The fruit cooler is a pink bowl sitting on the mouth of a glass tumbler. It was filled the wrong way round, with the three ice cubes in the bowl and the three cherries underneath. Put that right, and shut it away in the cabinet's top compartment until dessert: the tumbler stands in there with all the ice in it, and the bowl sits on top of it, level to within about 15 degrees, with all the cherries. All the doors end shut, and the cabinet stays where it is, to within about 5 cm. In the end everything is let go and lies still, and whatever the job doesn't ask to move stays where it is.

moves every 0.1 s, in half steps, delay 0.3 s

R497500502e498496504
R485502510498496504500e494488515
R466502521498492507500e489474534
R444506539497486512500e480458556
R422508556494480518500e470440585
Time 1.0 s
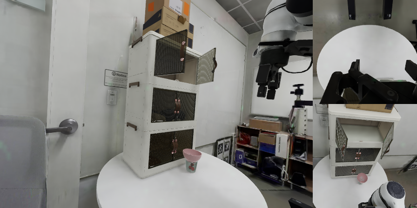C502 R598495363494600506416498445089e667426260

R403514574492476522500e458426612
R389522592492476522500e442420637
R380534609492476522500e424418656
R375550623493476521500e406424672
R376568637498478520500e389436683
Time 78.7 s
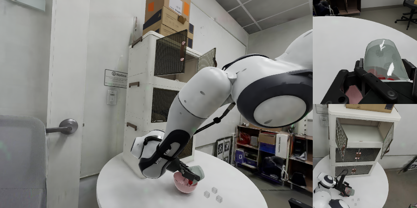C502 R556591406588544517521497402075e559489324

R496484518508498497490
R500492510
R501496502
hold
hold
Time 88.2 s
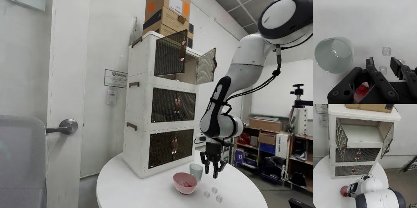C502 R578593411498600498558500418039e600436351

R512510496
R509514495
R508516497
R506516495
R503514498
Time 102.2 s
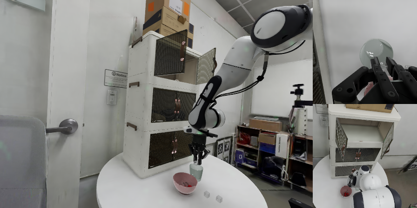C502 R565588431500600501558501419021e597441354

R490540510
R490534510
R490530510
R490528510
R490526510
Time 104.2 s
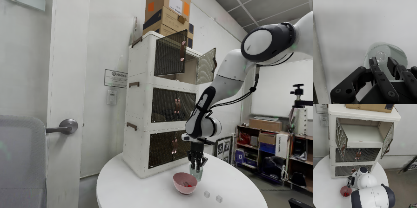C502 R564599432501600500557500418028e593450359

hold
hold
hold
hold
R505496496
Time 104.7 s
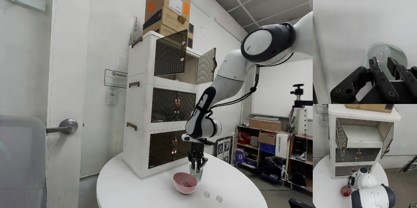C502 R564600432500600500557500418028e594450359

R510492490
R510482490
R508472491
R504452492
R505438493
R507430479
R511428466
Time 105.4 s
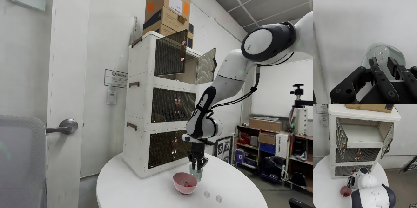C502 R565599432500600500557500418028e594449358

R512440435495500497500
R513454409495500494500
R512468415495500494500
R514482408498500494500
R517490408
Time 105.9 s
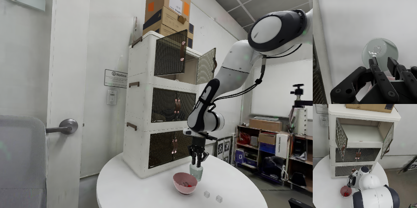C502 R564590429498600501557503418028e596443355

R519496407
R517504411500506497512
R514508421500506497512
R511510433502506499509
R507504451
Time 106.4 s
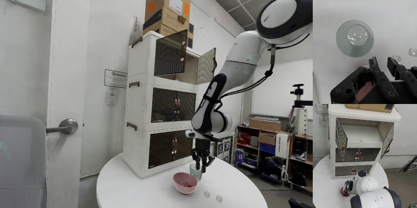C502 R565590413499600499559500419029e596437349

R503506462
R501506472
R499506476
R498508478
R500510480
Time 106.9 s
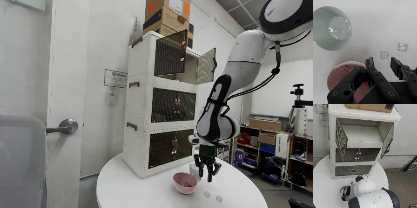C502 R567594403500600499559500419040e595436347

R499508486
R499510488
R499514488
R498514491
R499512493
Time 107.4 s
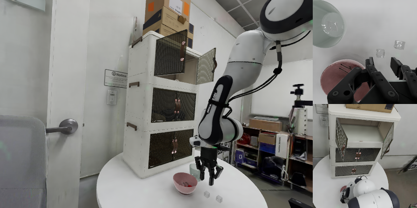C502 R567595400500600499559500419040e595436346

R499508496
R499506498
R497504500
R497504500
R497504500
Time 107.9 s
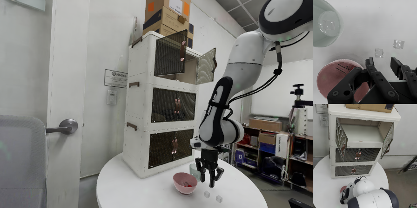C502 R567596399500600500559500419040e594436347

R497504500
hold
hold
hold
hold
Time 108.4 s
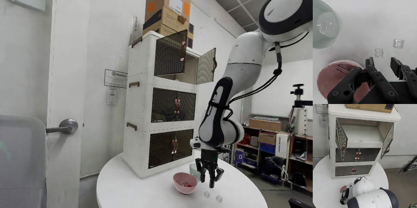C502 R567597398500600500557500418040e594437347

R501498504
R501498504
R499500506500502500507
R495500507500506500507
R494502505500516500500
R492506503499526498500
R494510499497532500500
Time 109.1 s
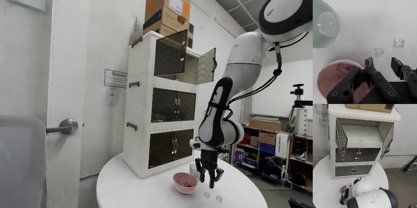C502 R567597399500600500556500417045e594437346

R493516498497536500500
R493524495497532500500
R493530495497526500500
R496536495497516500500
R499540498497510500500
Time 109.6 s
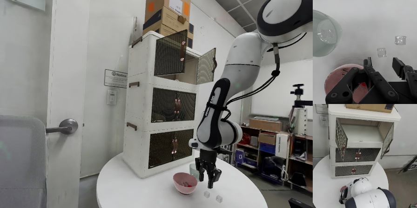C502 R566598400500600501542501409047e592438346

R498540501
R496540501
R493536501
R492534499
R492530499
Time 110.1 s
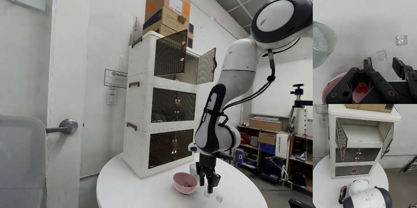C502 R567604399502600500535500406047e589442348

R493526501
R494520499
R494516499
R493510498
R493508498
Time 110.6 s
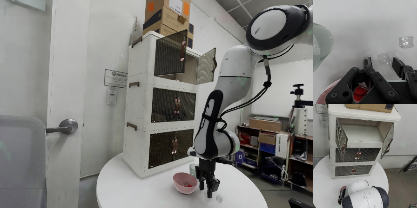C502 R567609399502600501535500406047e587446349

R495504494
R500504490
R501504489498502504460
R501502489498502504460
R501502489498502504460
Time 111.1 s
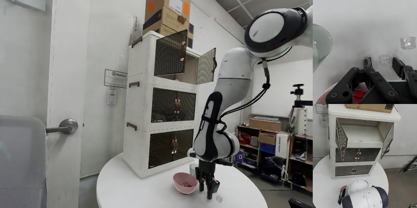C502 R567610399502600501535500406047e587448350

R500500490498502504467
R501500492498502504476
R503500490498502504479
R503500490497500502479
R503500490497498502479
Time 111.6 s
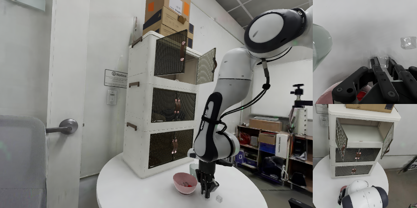C502 R566610399502600501534500406021e587448351

R503500490
R503500490
R503500490
R503500490
R507494487
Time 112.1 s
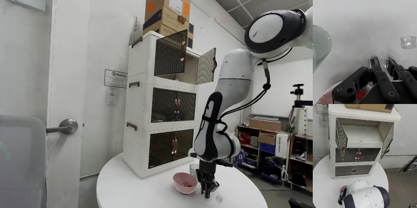C502 R566610399500600501533501406021e588448352

R509490483
R510472484
R508452491
R503420500
R498392507
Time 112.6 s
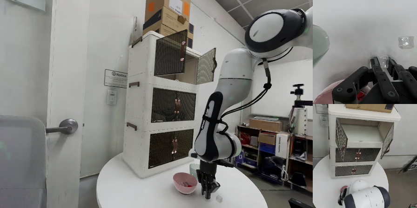C502 R567610398500600500534500406021e589447351

R496378508
R498374507
R496394508
R494416512
R497444512
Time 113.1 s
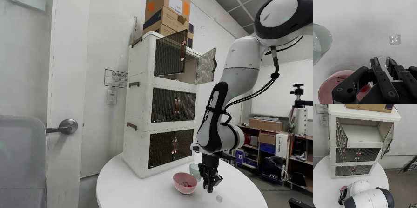C502 R567600397499600500535500406021e591439346

R499466511
R500480510
R500484510
R499484511
R497484512
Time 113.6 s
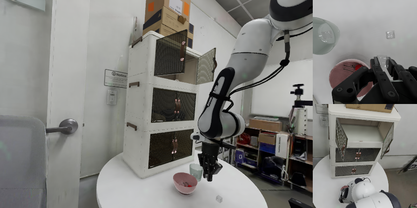C502 R567589397498600499535500406021e596431340

R495486509
R495492509
R497498505
R498502504
R498504501
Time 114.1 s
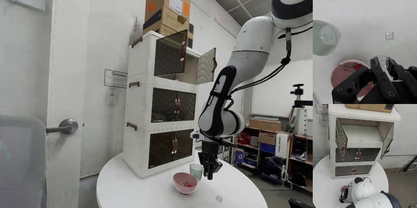C502 R567587398500600500534500406021e596430339

R498504501
R500504500
R501504502
R501504502
R500504500
R500504500
R501504502
R501504502
R498504517
R497504532500496500490
R496502559500488500490
R498502582500482500490
R501502598500476500490
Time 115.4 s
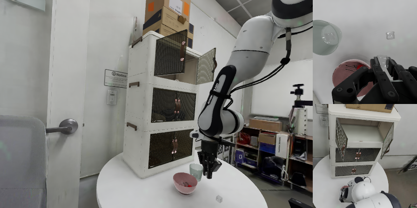C502 R566587398500600500534500406021e596430339

R501504606500474500490
R500506597498474501490
R498508595498474501490
R494512596498474501490
R492512577498480501490
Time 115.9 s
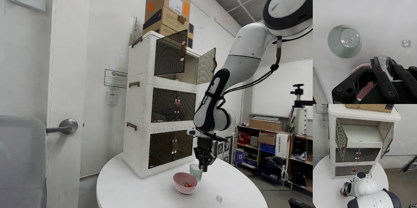C502 R566586413501600501543500410021e596434345

R489518570498482501490
R489524564497484502490
R485534550497488502490
R485540540497490502490
R487548525498494501490
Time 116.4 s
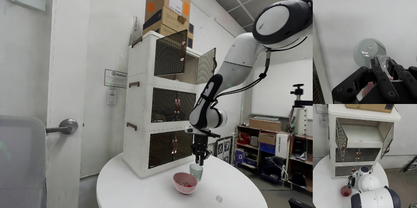C502 R567587428501600501553500415021e596440352

R488548514500494503490
R489538509498494504490
R491532507499496506490
R490526510501496504490
R490522510502496506490
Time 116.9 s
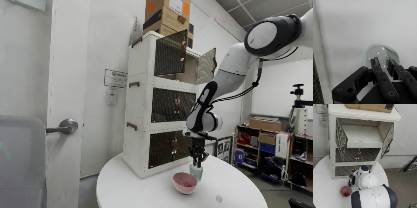C502 R566593433502600500556498417021e594446356

R490520510502496506490
R490518510502496506490
R490514510502498506490
R490508510502498506490
R494506505503498508490
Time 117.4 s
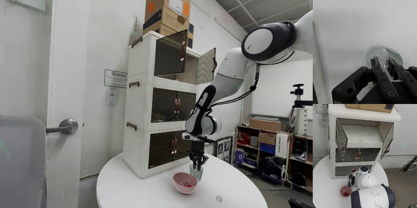C502 R566598432503600498556497417021e593450358

R497504500503498508490
R499504498503498508490
R499502498502496506514
R499502498502496506507
R498502497502496506507
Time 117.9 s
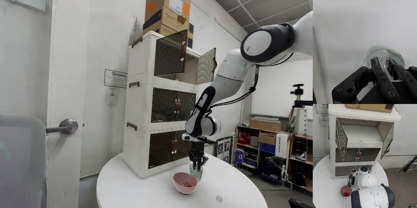C502 R566599433503600498556497417021e593451359

R498502497502498506500
R498502497504498505500
R498500497504498505500
hold
R498498497
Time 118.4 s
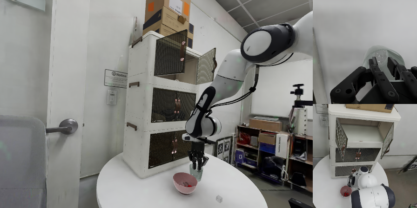C502 R566599433502600499556497417028e593451359

R499496498
R499494498
R500494500
R499494498
R499494498
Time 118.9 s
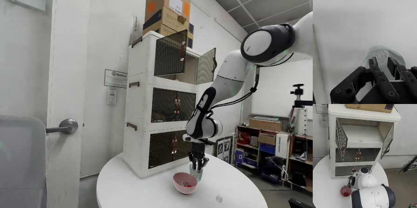C502 R566600433501600500557500418028e594451359

R500496497
hold
hold
hold
hold
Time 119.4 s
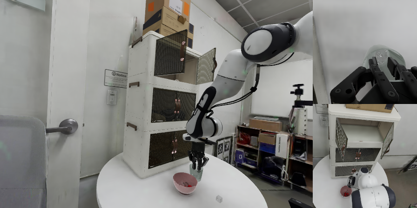C502 R566599433500600500557500418028e594450359

R503498495
R508494491
R508484491
R505474493
R503460498
R504450499
R509444488
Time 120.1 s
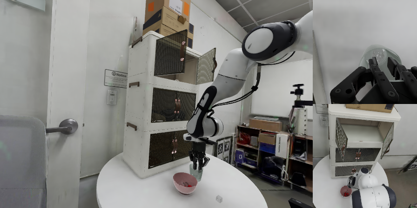C502 R567598431500600500557500418028e595449358

R516442478
R526452452
R533460431
R541476412
R543488406
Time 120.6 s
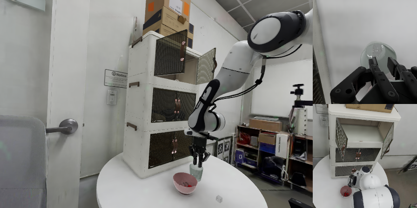C502 R566590431498600501556502417028e597443355

R544496410
R545502411503500498512
R543504413503500498512
R538502425503500500509
R530508431
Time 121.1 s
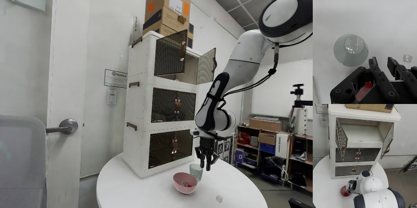C502 R572588415500600499557499418030e600435349

R524512443
R520516454
R514512469
R511514481
R507514489
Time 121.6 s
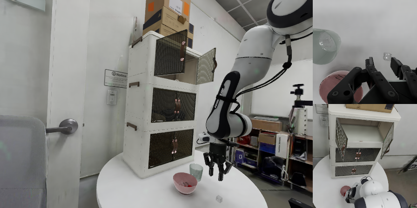C502 R579591401500600499557499418040e601431346

R505516496
R503518498
R503520500
R502518503
R502522503
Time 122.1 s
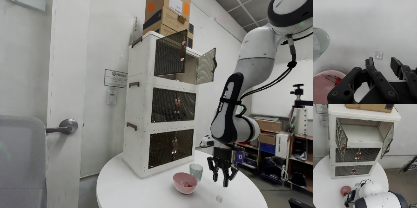C502 R581593395500600499557499418040e601431346

R502524503
R502524506
R500522510
R499518511
R497514512
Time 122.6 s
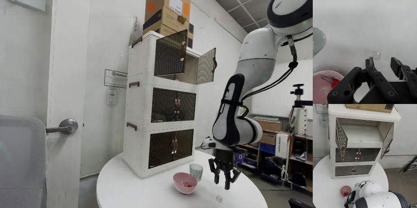C502 R582594393500600499557499418040e602431347

R497514512
R497512512
R497512512
R497510512
R496508511
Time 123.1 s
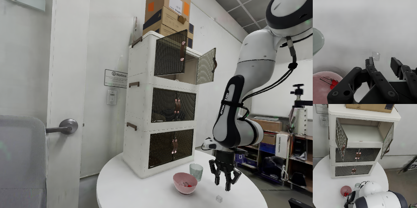C502 R583595393500600499557500418040e601432347

R496504508
R497502502
hold
hold
hold
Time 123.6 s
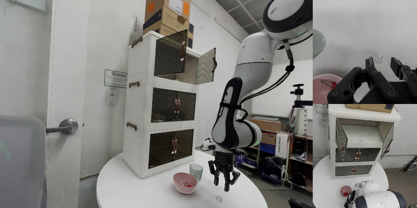C502 R582597395500600500557500418040e600433349

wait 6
R497498500499504498500
R496500501499508498500
R493504501499518498500
R487508500499526498500
R486518498499528498500
R486528495499528498500
R492538496499520498500
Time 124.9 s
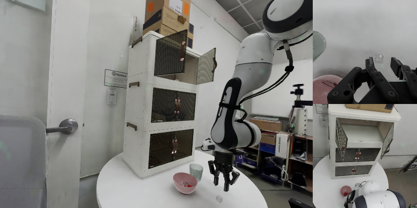C502 R582597395499600500554500416040e600434349

R494546499499514498500
R495548504500510497500
R498548507502508499500
R496544508502506499500
R496542508
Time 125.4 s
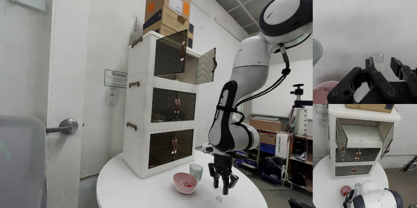C502 R581601394500600499544500410040e598437350

R493536508
R493534508
R492526506
R492522506
R494516505
